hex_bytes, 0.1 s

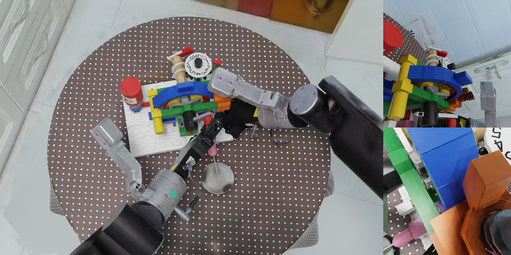R 60 1051 378, -62 75 23, 33 -1 94, 0. L 32 931 312, 48 36 80, 49 -87 9, 16. Camera 1075, 0 95 32, 100 0 0

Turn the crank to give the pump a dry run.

800800800800800800FFF7E87EA812800800800FFF
